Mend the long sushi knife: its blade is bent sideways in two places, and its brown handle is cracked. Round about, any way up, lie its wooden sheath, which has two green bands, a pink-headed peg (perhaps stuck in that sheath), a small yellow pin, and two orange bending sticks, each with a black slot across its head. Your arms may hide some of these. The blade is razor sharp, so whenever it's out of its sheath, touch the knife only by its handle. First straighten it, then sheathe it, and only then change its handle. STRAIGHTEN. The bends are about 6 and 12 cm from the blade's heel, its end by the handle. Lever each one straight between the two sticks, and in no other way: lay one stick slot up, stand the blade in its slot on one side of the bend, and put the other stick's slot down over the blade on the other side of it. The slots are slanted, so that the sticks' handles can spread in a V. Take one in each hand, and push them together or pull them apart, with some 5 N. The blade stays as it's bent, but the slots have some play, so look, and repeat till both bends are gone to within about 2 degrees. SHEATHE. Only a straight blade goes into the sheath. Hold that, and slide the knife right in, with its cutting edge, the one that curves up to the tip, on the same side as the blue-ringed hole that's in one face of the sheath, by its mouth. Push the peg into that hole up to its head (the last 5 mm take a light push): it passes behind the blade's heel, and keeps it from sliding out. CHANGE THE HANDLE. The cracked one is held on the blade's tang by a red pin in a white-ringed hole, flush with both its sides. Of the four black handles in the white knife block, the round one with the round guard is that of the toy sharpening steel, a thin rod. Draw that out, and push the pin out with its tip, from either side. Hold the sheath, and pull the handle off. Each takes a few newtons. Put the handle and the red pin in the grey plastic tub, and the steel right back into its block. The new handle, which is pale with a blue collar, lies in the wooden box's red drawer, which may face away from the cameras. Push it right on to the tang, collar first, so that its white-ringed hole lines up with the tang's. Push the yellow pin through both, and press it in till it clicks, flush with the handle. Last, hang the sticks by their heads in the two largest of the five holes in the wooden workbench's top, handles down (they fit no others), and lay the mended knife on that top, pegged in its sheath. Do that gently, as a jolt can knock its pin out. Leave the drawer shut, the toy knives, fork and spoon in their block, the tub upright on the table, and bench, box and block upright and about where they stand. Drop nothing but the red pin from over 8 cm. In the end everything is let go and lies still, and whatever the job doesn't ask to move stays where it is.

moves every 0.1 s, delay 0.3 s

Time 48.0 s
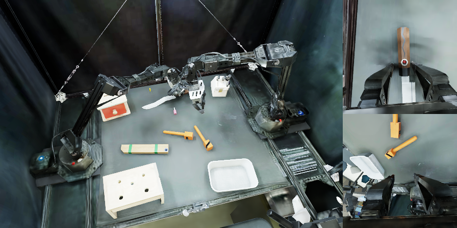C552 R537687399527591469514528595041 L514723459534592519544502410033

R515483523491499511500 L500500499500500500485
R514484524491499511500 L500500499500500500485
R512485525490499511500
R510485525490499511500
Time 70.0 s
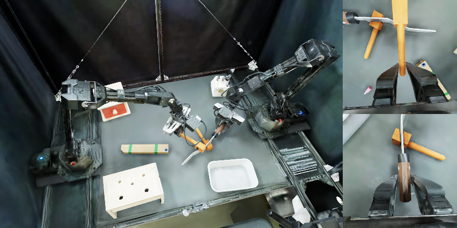C552 R556721392466588467423494564024 L511705374523597488443503418014

R501502500 L496505502
R502502499 L496505502
R501501499 L495505501
L497504501
L498502501
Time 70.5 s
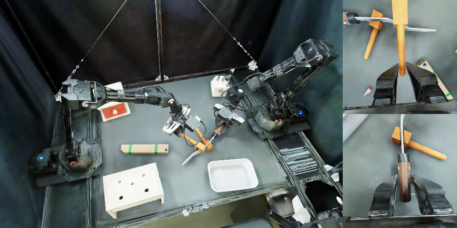C552 R556722392466588466423494564024 L511706375523597488442504418014

L499501501
hold
hold
hold
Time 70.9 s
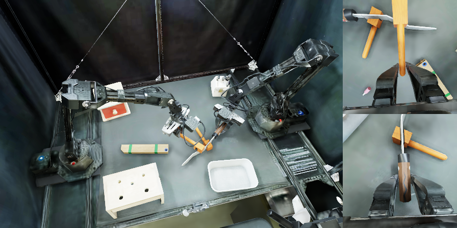C552 R556722391466588466423494564024 L510707375522597488443503418014

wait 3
L500504500
L500508501
L500512500
L499514500
L500514499
L500513499500500499490
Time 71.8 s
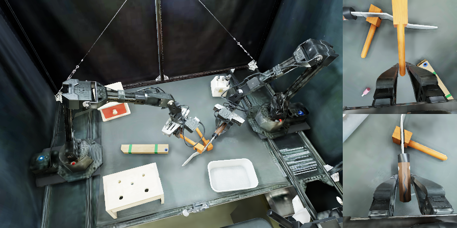C552 R556722391466588466423494563024 L510709375522597488443503418014

L500509500
L500508500
L499508500
L499509500
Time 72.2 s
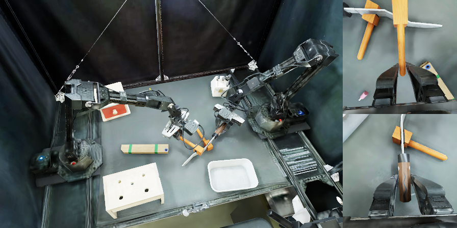C552 R556722391466588466423494563024 L510713375523597488443503418014

L500508500
L499509500
L500509500500500499490
L500506500
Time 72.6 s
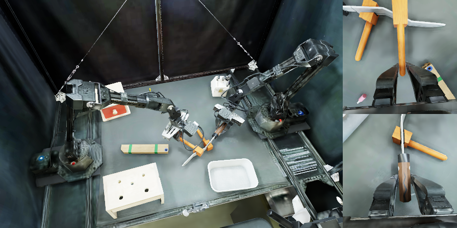C552 R556722391466588466423494563024 L510716375523597488443503418014

L500503500
hold
hold
hold
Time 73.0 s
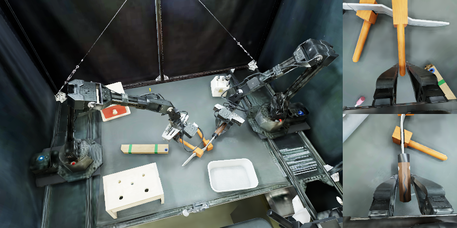C552 R556722391466588466423494563024 L510718375524596488443504418014

R500500500500499500517
R500501500500499500516
R501500500500499500512
hold
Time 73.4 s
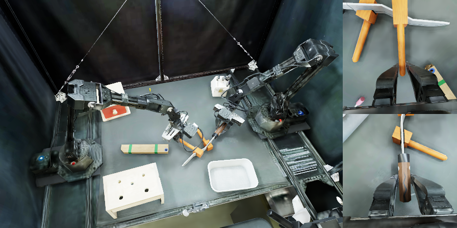C552 R556722391466588466423494563026 L510718375524596488443504418014

hold
hold
hold
hold
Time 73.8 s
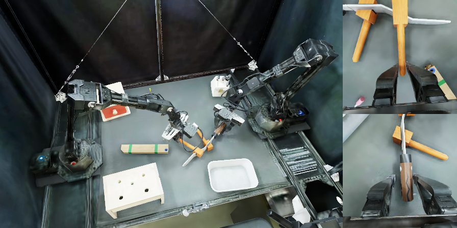C552 R557722391466588466422495563039 L510719375524596488443504418014

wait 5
R501481504499499500500
R502463508499497500500
R494462509497490501500
R487471507495483501500
R481479506493480500500
R480485505492480499500
R480490504492480500500
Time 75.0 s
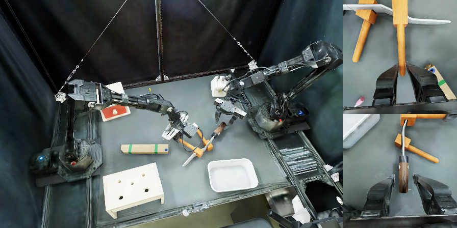C552 R556712393469587461417495555039 L510719375524596488443504418014

R479492504492479500500
R478496504492479500500
R478499504492479500500
R479504504492479500490
